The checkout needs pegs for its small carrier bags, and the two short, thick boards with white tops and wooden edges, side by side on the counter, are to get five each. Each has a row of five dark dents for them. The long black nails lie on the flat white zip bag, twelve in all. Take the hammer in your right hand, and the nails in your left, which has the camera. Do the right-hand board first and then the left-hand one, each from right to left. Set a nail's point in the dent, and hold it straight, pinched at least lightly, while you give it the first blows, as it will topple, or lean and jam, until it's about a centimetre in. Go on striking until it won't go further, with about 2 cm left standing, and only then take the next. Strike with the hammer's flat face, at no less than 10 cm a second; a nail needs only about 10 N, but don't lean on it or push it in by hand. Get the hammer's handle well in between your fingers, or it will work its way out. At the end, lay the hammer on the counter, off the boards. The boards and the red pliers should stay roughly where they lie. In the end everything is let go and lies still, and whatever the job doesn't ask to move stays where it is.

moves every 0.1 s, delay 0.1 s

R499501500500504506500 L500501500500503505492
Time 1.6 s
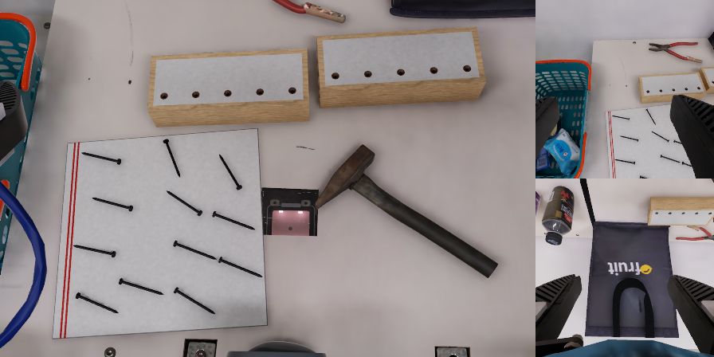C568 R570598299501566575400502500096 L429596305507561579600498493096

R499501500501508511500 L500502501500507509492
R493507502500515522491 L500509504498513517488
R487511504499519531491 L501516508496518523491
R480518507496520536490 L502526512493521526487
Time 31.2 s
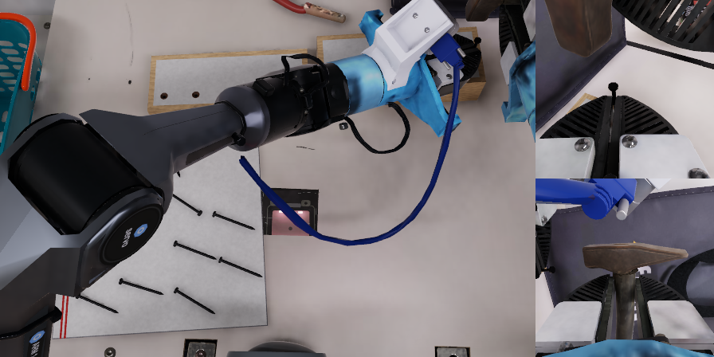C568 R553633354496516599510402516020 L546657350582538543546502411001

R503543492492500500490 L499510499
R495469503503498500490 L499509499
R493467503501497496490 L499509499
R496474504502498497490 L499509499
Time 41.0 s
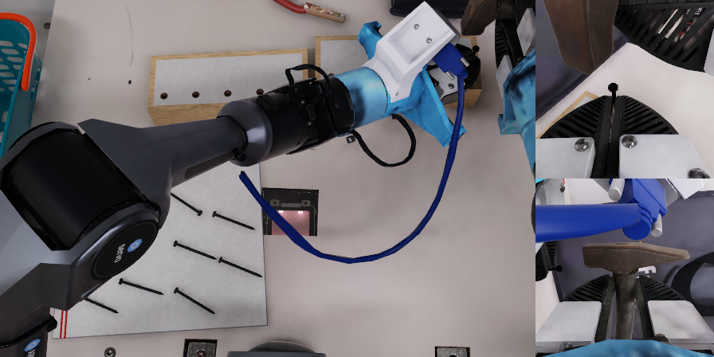C568 R552633352497514599508401515020 L546657347579539547550501414001

R513592483484503500490 L499507500
R506542492492502500490 L499506500
R496467503503499501490 L499506500
R494464504502497497490 L499506500
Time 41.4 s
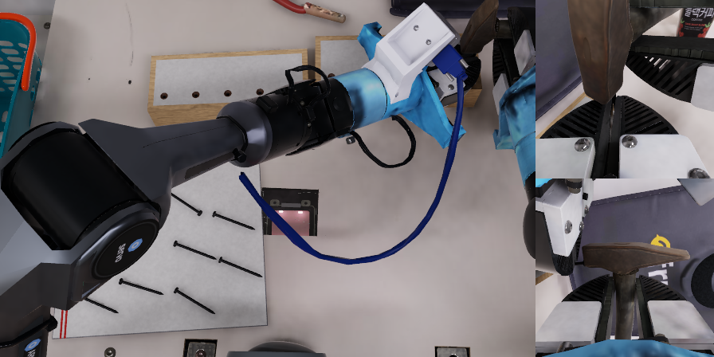C568 R553642350499517598510402517020 L546657347580539547550501413001

R497473504503499499490 L499506500
R506536493494502500490 L499507500
R512592483484503500490 L499509500
R507542491492502500490 L499509500
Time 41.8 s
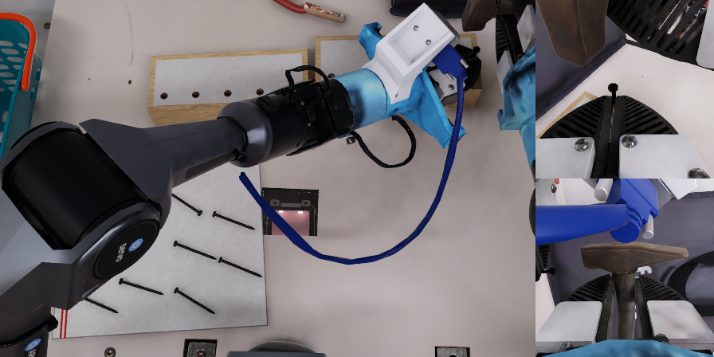C568 R552638351498516599508402516019 L546657347580538547550501413001

R497468503503499501490 L498508500
R494468503501497497490 L498508500
R498475503 L498508500
R506535493494502500490 L498510500
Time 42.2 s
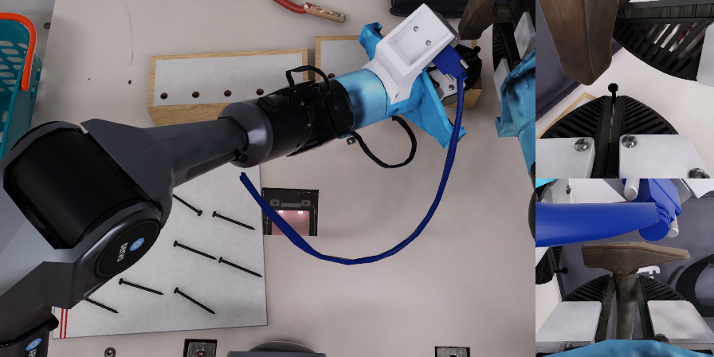C568 R551635352497515599508402515020 L546657347580538547550501413001

R512592483484503500490 L498512500
R506542492492501500490 L498511500
R497466503504499501490 L498511500
R495470502499498497490 L498511500
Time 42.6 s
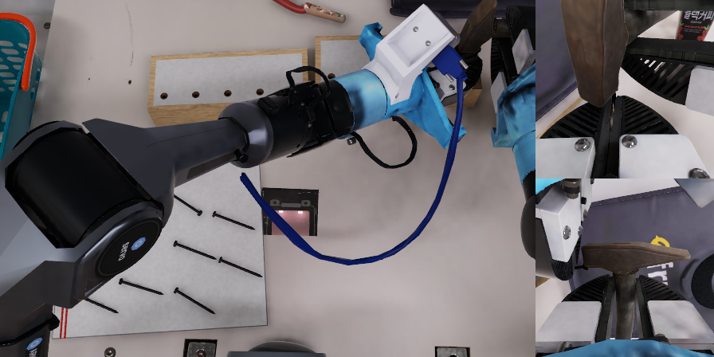C568 R553642351498516599510402517020 L546657347580537547550501413001

R498477503 L498511500
R502492501 L497511500
R503504499 L497511500
R502506498 L498510500
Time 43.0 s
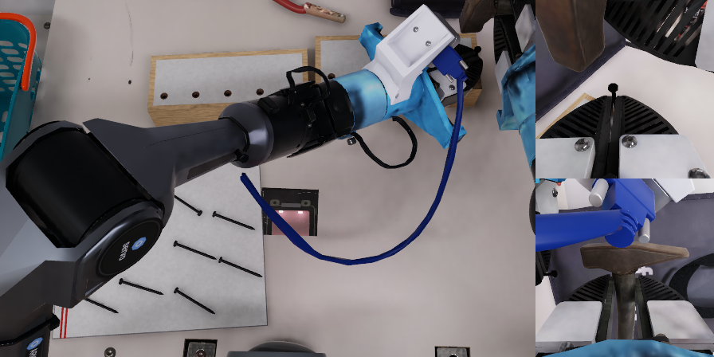C568 R551634352497515599508401515019 L546657347580537547550501413001

R502504499 L498510500
R502503499 L498509500
R502502499 L498509500
R501502499 L498509500
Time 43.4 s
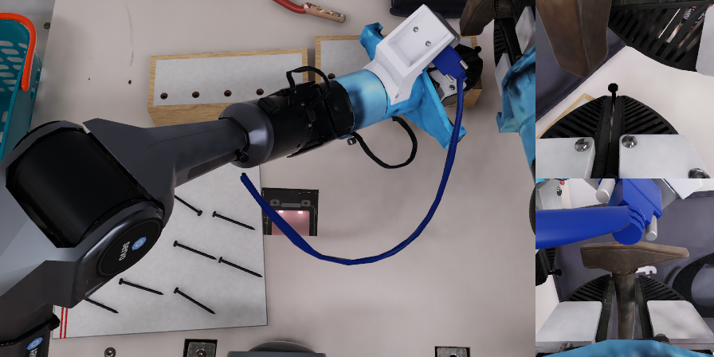C568 R552635352497516599509402516019 L546657347580537547550501413001

R501502499 L497508500
L497506500
L496505500
L496504500
L496503500
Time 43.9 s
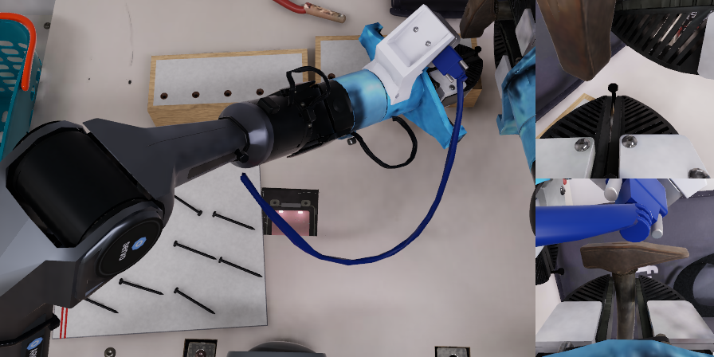C568 R552635352497517599508402517019 L546657347580537547550501413001

L496502500
L496502500
L496501500
L496501500
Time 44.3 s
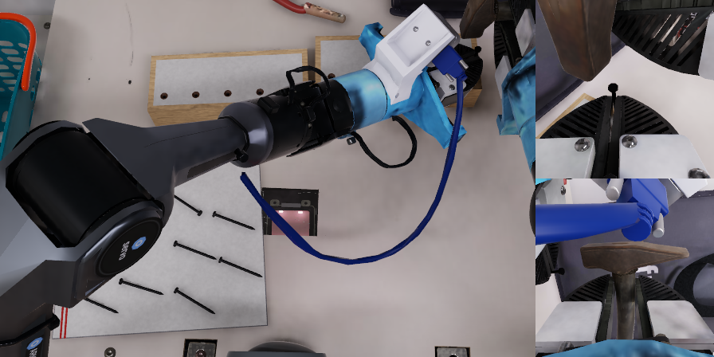C568 R552635352497517599508402517019 L546657347581537546550500413001

L496501500
L496501499
L496501500
L496501500
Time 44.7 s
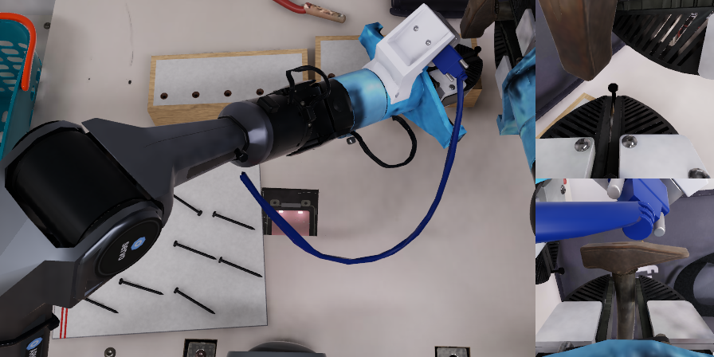C568 R552635352497517599509402517019 L546657347580538546550500413001

L497501500
L497501500
L498501500
L498501500
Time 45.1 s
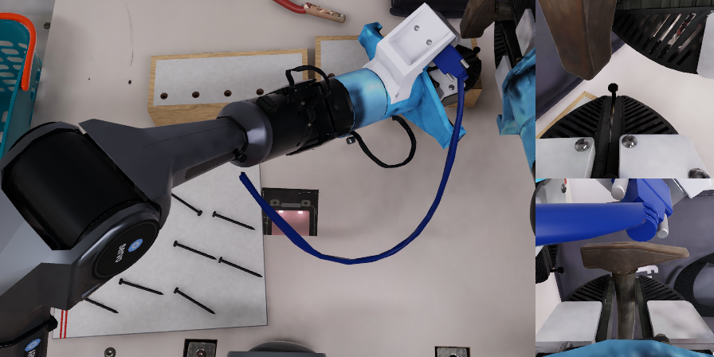C568 R552635352497517599509402517019 L546657347580539546550501413001

L498501501
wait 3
L498500500
hold
L498499500
hold
L499500500
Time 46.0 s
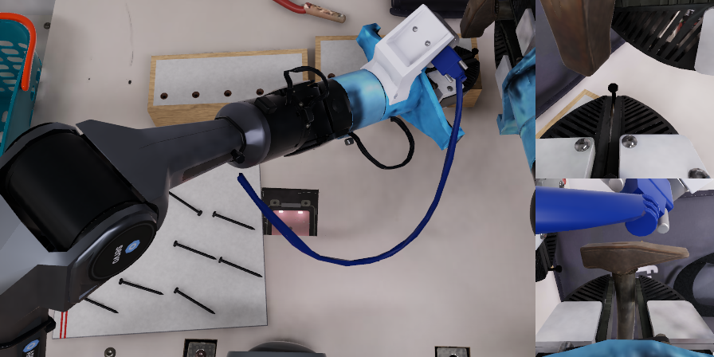C568 R552635352497517599509402517019 L545657346580539546550501413001

L499499500
L501496500
L502495500
L502495500
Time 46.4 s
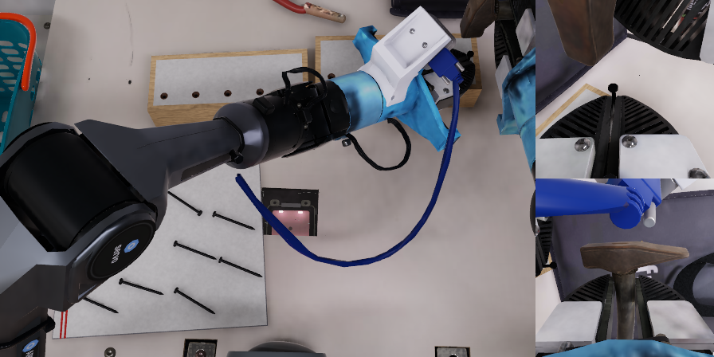C568 R552635352497517599509402517019 L544659346579541546550501414001

L502495500
L502496500
L502496500
L502496500
L502496500
L502496500
L501497500
L501497500
L501497500
L501497500
L501497500
L501497500
L501497500
L501498501
L501498501
L501498501
L501498500
L501498500
L501498500
L501498500
hold
R500493500502502500490
R501486499503503500490 L501498501499500501499
R502487500503503500490 L501499501498500503499
R500489500503502500490 L501499502497500504499
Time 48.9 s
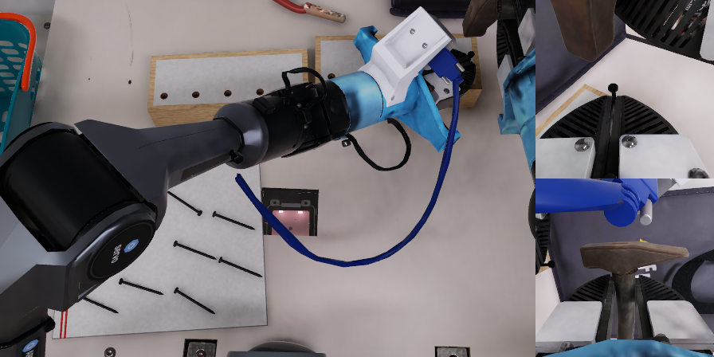C568 R553634351499516599509402516019 L544658346579541546550501413001

R499492501 L501499502497500505499
R498492501 L501499502497499506499
R498493501 L501499501498499505499
R498494501 L500499501498499504499
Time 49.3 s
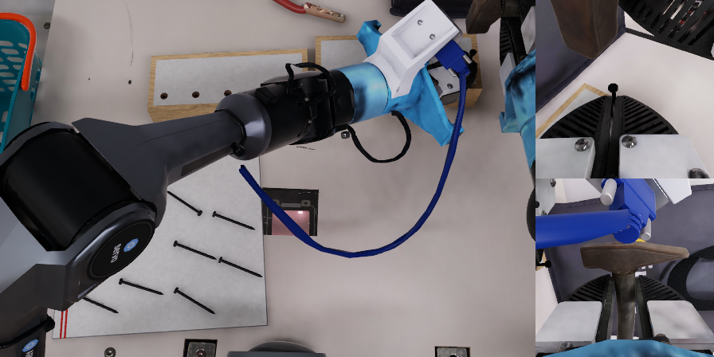C568 R553633351501515599509401515019 L545659347577546544549500413001

R498495501 L500499501499499503499
R499496501
R500497501
hold
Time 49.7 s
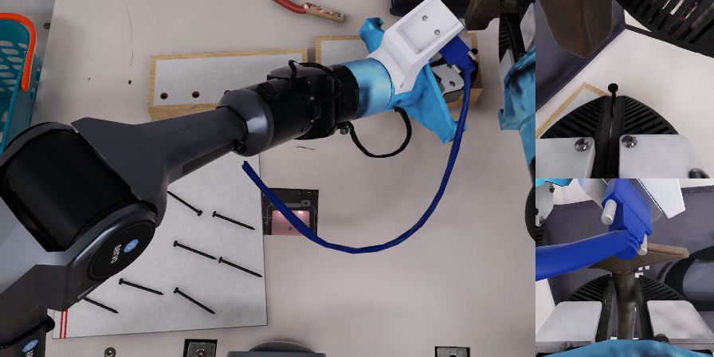C568 R552632352500514599509401513019 L545659347576548543549500413001

hold
hold
hold
hold
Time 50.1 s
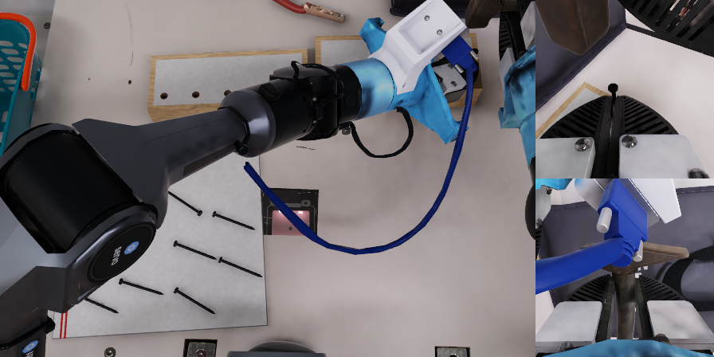C568 R552632352500513599509401513019 L545658347576549544550501413001

hold
R499501501499501500490
R499502502498501500490
R499502502
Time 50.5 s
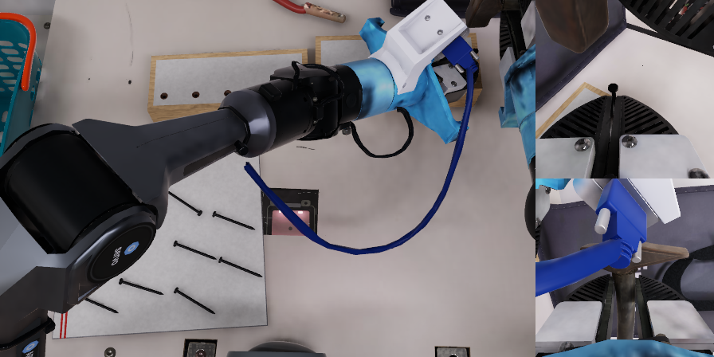C568 R553631352501513599509401513019 L545658347575549544550501413001

R499503501
R504548492491501500490
R510592484484503500490
R504541492492501500490
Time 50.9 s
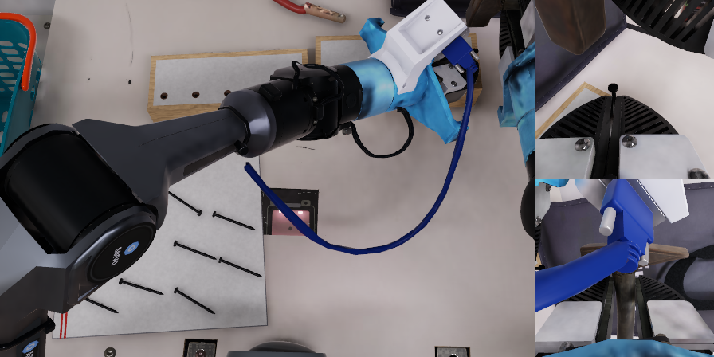C568 R553636352503515599509402515019 L545658347575549544550501413001

R494469502503498501490
R492455505505497498490 L500497500
R495468505505498498490 L500498500
R504536493494501499490 L500499501
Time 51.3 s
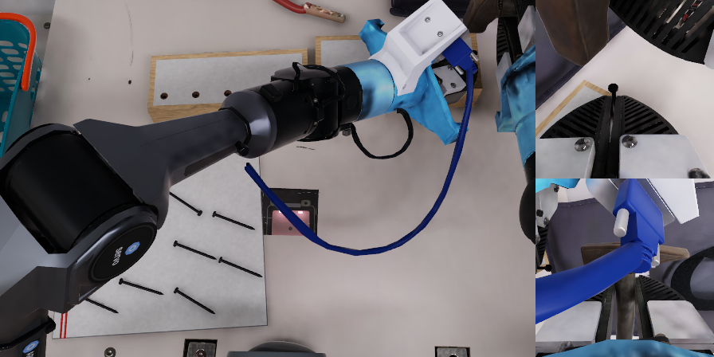C568 R553633352502514599510401514020 L545659347575549544550501413001

R511595483483503500490 L500502500
R504545491491501500490
R494470502502498501490 L501502499
R492456505505497498490 L502498499
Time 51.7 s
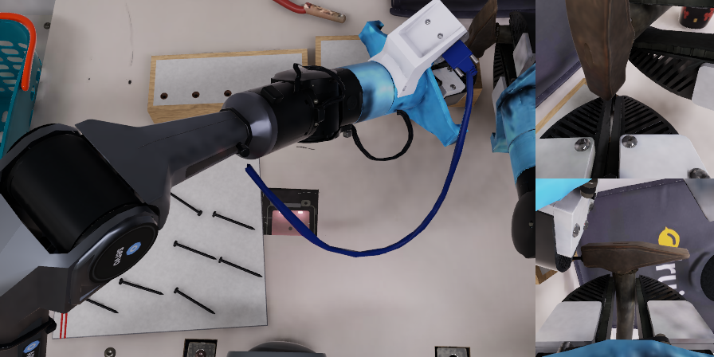C568 R554644351504520598511403519020 L545660347575550544550502413001

R495468505504498498490 L502499499
R504536493494501499490 L502501500
R511596483483502500490 L502502500
R504545491491501500490 L502502499
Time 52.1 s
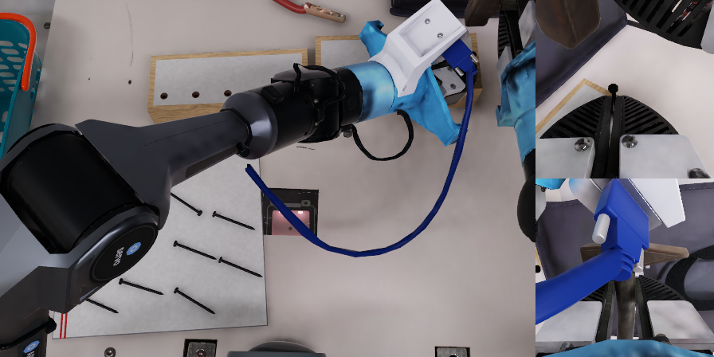C568 R553637352503515599509401515019 L545660347575549544550501414001

R494470502502498501490 L502502499
R492456505504497498490 L502499499
R496469504504498499490 L502499499
R504537493494501499490 L502501499
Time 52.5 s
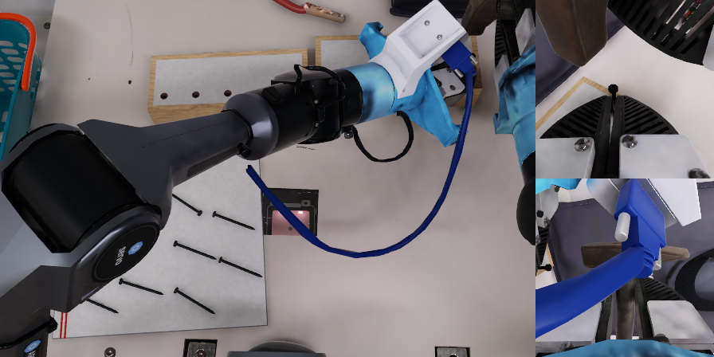C568 R552634352502515599510402514020 L545660347575550544551501414001

R510597483483502500490 L502503499
R504545491491500500490 L502503499
R494470502502498501490 L502502499
R492456505504497497490 L502499500
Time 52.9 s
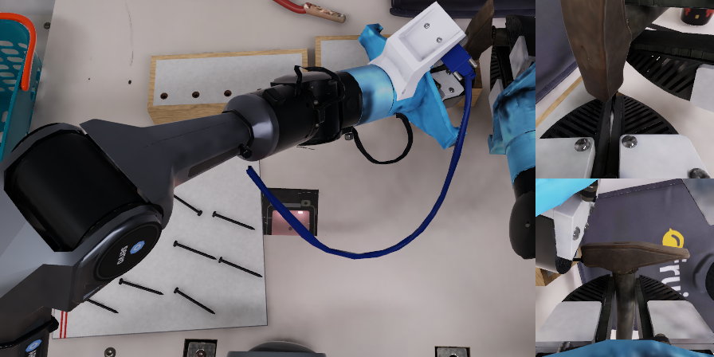C568 R554645351503520598511403520020 L545661347575550544550502414001

R496469504504498498490 L502500499
R500493500 L502500499
R500509498496500500490 L502500499
R500510498496500500490 L502500499
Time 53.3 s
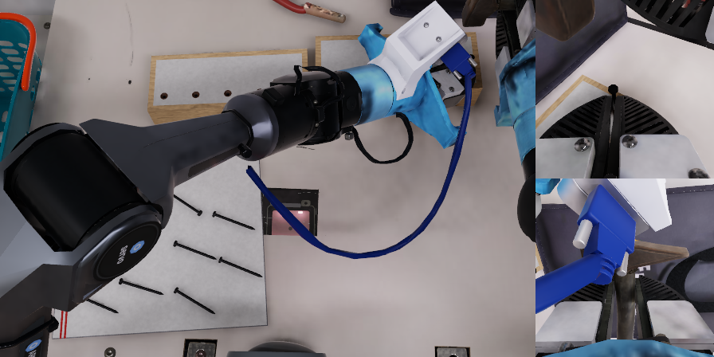C568 R552633353502514599509401514019 L545661347575549544550501414001

R500508498 L502500499
R500506499
R500504499
R500504499
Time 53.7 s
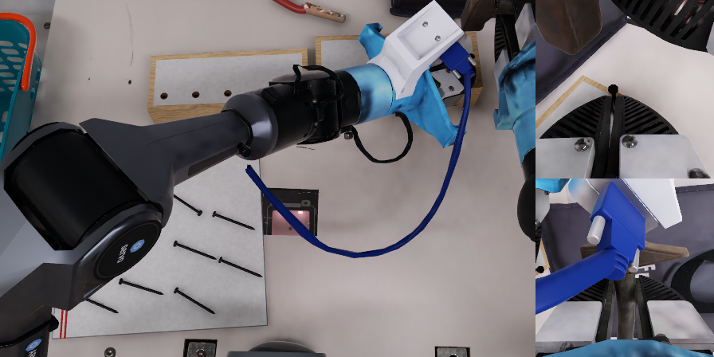C568 R552634353502516599509402516019 L545661347575549544550501414001

R500503499 L500500500500500500519
R500503499 L500500500500500500519
L500501501500500500513
L498503501
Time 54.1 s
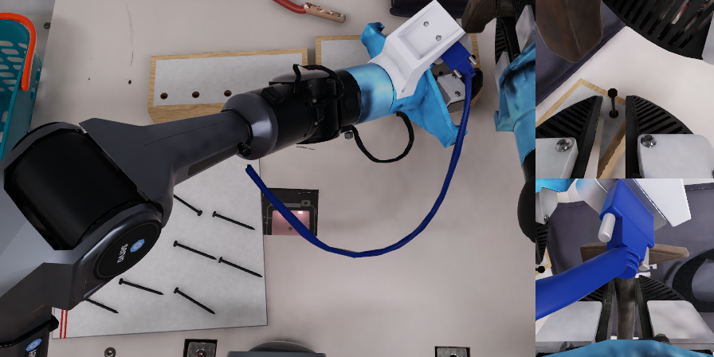C568 R552635352502516599509402516019 L546660347576548544550501413018

L498503501
L498503500
L498503500
R501498500500501499490 L487500495499499502500
R502496500499502498490 L476497490
R501496500 L460486486499499502509
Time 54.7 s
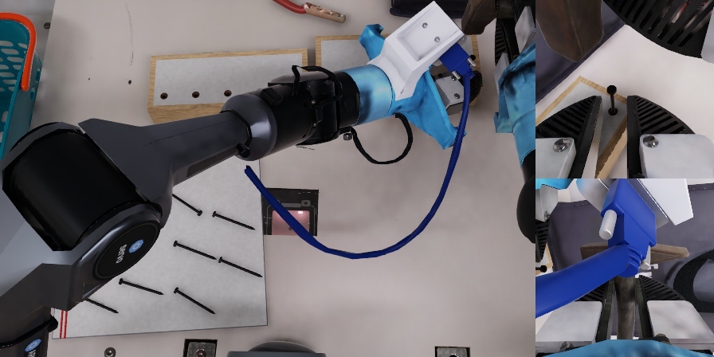C568 R553636352503517598508402517019 L544661346576549543550500413019

R500495500 L449473487501499500509
R505535494495502501490 L457470491502500498506
R510578486489503501490 L469474493502501498500
R503528495496501502490 L484484495
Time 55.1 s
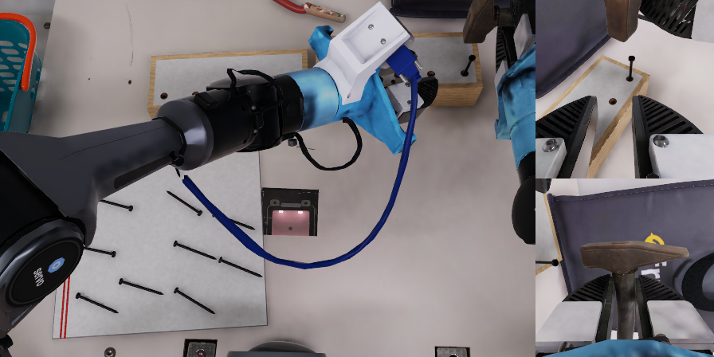C568 R554642351506521598507402521019 L530655343574550545551501414029

R494459506506498502490 L493492495
R492450508506497498490 L498496496
R495461508507498499490 L499497496
R504526496497501500490 L499496497
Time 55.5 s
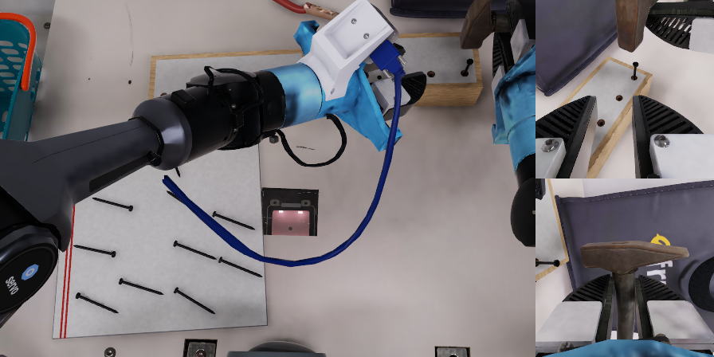C568 R553639352504520598507402520019 L527653343575549545551501414029

R510583485487503501490 L499496497
R504534494494501502490 L500497498
R494461506505498502490 L500498498
R492450508506496498490
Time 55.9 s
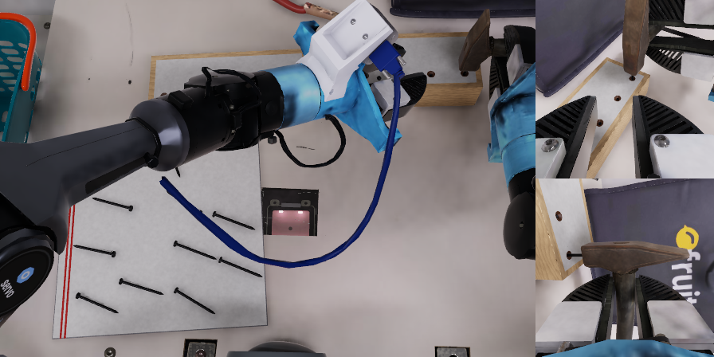C568 R554650350506526597509404525020 L527652342575549544550501414029

R495460508507498499490
R500482504504500500490
R502496501
R502497501
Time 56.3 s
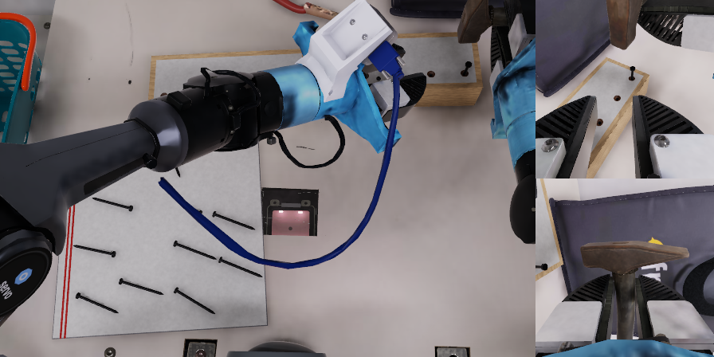C568 R552639352503520598507402520019 L527652342575549544550501414029

R502496501
R502495501
R501495501
R500496501
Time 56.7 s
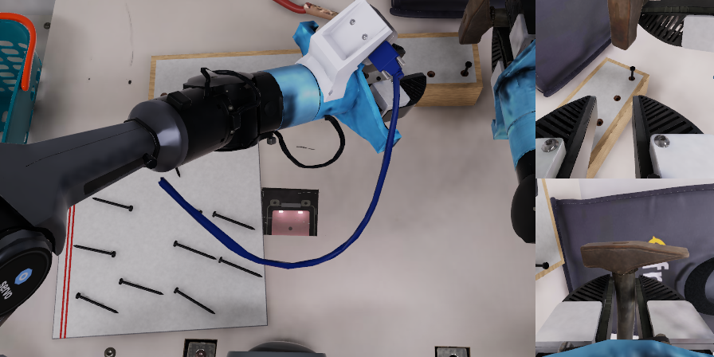C568 R552639352503520598507402520019 L527652342575549544550501414029

R500497501
R500498501
hold
hold
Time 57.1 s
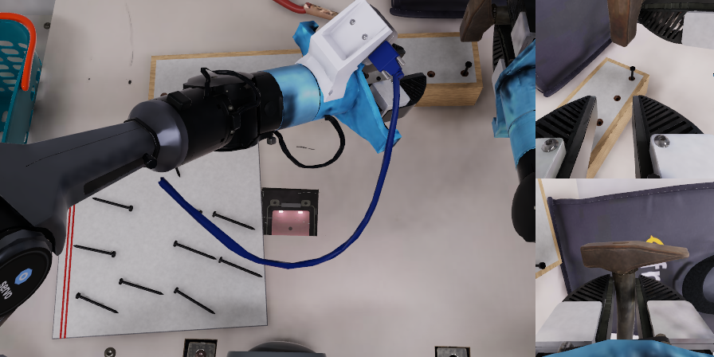C568 R553638352504520598508402520019 L527652342575549544550501414029

hold
L498499500505501504500
L496498500510501509500
L484497499516501519500
L473497497520501527500
L456500494520500532500
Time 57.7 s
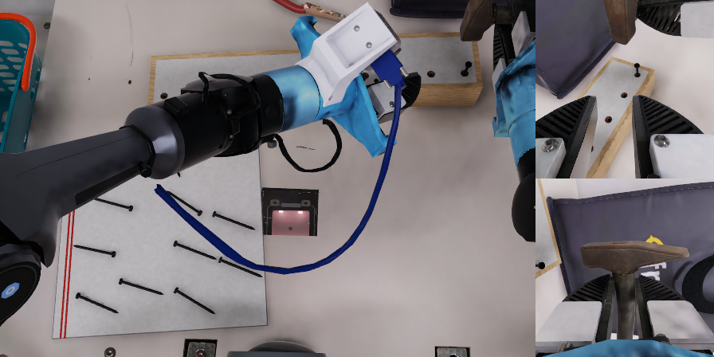C568 R553638352504520598508402520019 L524650342571551549548516414029

L444502492519500535500
L433506490515500537500
L427507490512500537500
L422509488507500536500
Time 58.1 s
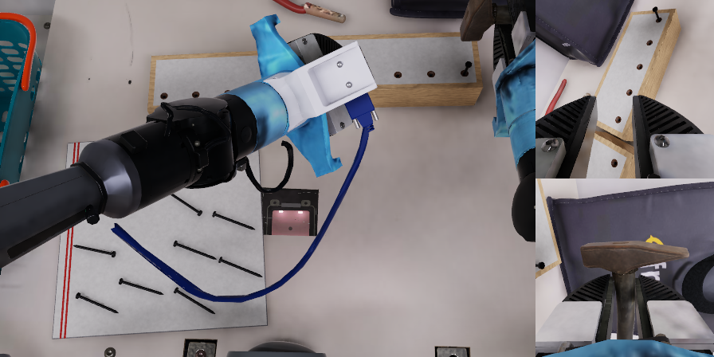C568 R553638352504520598508402519019 L506649339550561561534551421029

L419511486502498535500
L417513486499498534495
L415515486496497534495
L415516486491497533500
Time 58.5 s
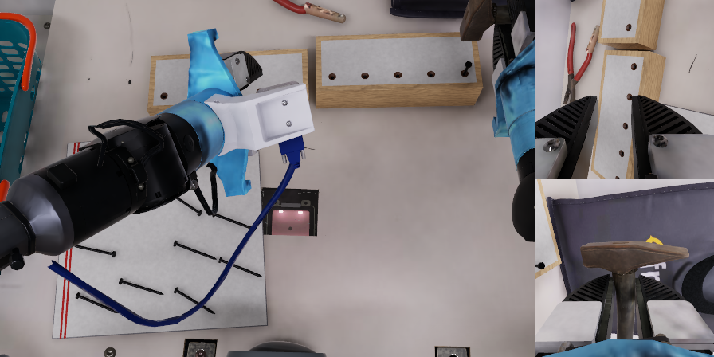C568 R553638352504520598508402519019 L480650336525572565512564424026

L416517485488497532500
L420519484482498531500
L424520483478499530500
L433521484473501528500
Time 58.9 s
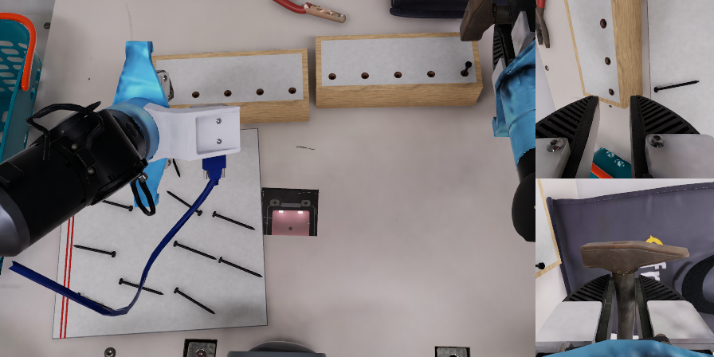C568 R553638352504520598508402519019 L454655332496583556493555417025

L442522485469502525500
L457523487467505521500
L469522489466507516500
L482518491472507511500
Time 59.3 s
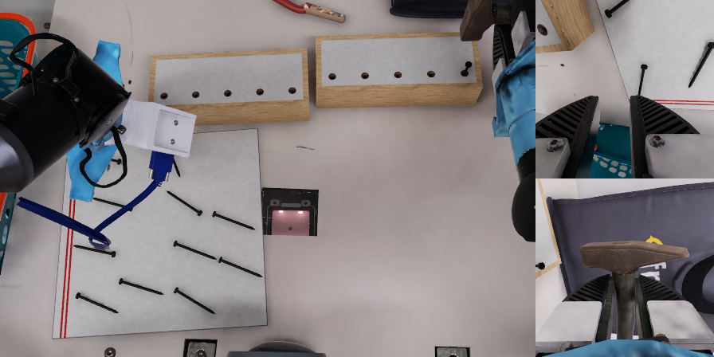C568 R553638352504520598508402519019 L436661329474592529479524405025

L490514492479506507500
L494509493487503504500
L496505495492501503500
L497503496495500502500
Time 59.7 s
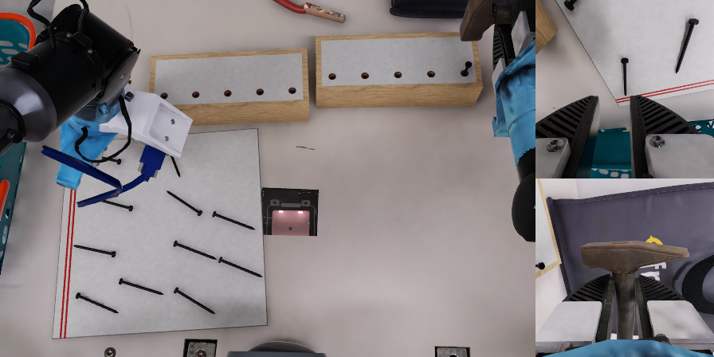C568 R553638352504520598508402519019 L434664329469594514472505404025

L497503496496499502500
L497503496496499502500
L497503496496499501500
L498503497
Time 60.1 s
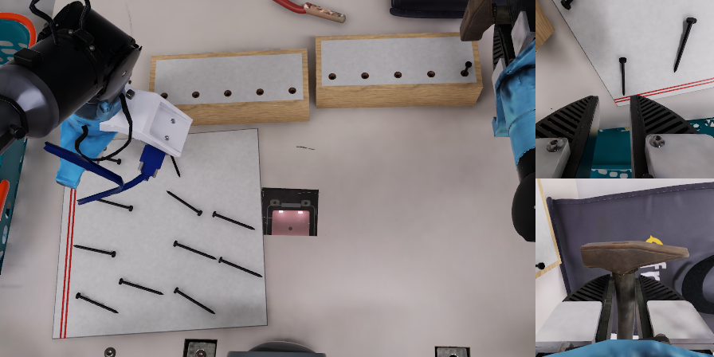C568 R553638352504520598508402519019 L434664328468594512472503404025

L499501498
hold
hold
hold
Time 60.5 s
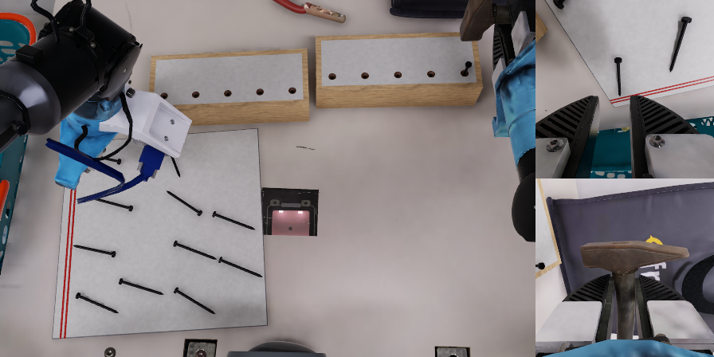C568 R553638352504520598508402519019 L433665328468594510472501404025

hold
L499508500500500500494
L499515500500500500494
L499522500500500500492
L499526499501500501495
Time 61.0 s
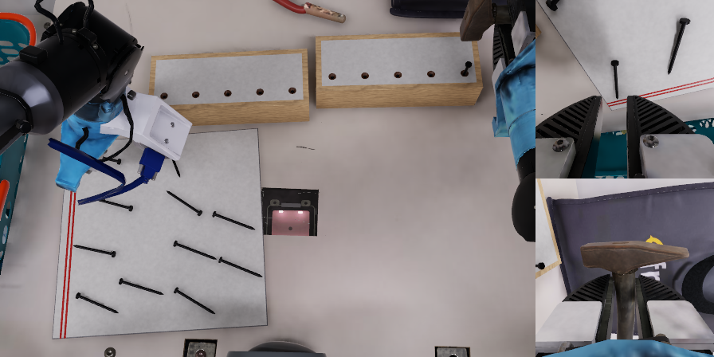C568 R553638352504520598508402519019 L433667327467594508472499404018

L499523501501500501495
L499519502
L500513502
L500509501
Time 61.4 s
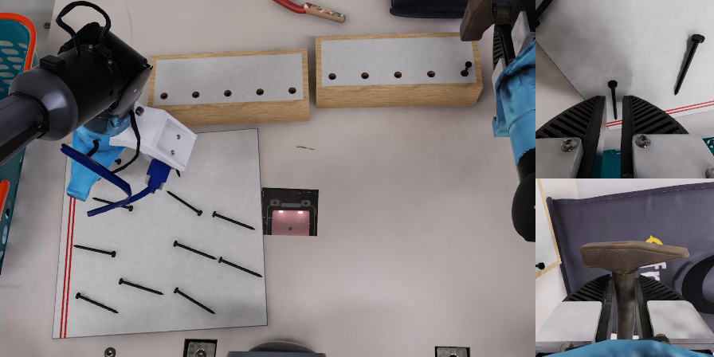C568 R553638352504520598508402519019 L433674327467594508472499404013

L500505501
L500503500
L500503500
L500503500
L500503500
L500503499501500500487
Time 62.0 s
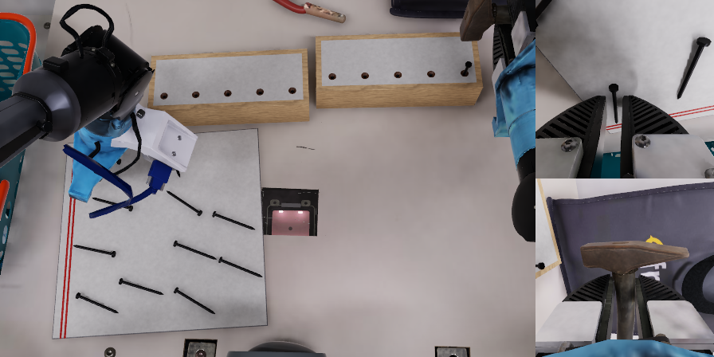C568 R553638352504520598508402519019 L432675327467594508473499404013

L499503498500500500487
L499503497
L499503495
L499503495
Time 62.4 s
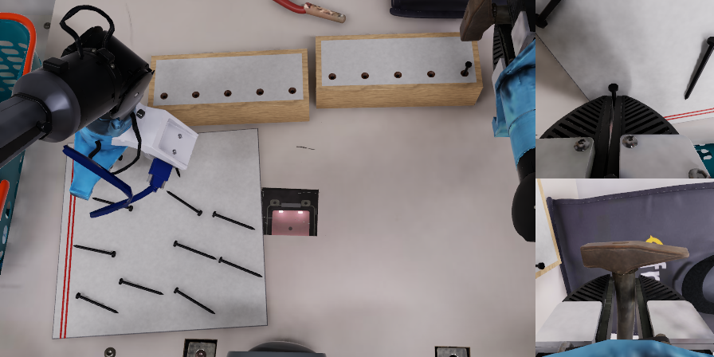C568 R553638352504520598508402519019 L433675329467594511472501404002

L500503495
L500503495
L499503495
L502492496503500498499
L505482497508500496499
L516471500517498490499
L530461508527496484499
L543460513531495477499
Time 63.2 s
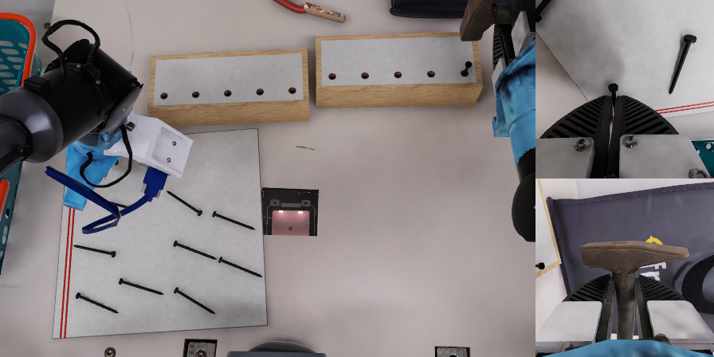C568 R553638352504520598508402519019 L434671326471594518474511404002

L551462515532494473499
L556466515528494470499
L560468515525494468499
L564469515521494465499
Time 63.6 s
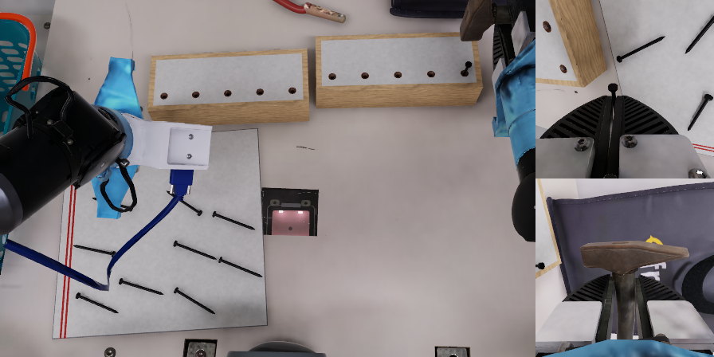C568 R553638352504520598508402519019 L448661329495589546488545411001

L566470515518494463499
L568471514514494462499
L570472514510494461499
L571474514506495461499
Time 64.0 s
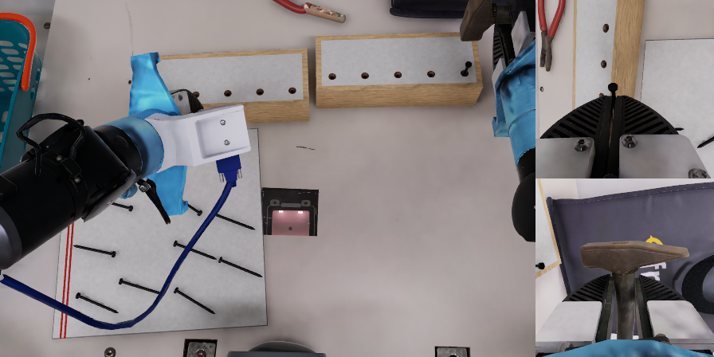C568 R553638352504520598508402519019 L468656332523577560515558420001

L571478513502496461499
L571481513499496461499
L571480514496496460499
L571480515494497459499
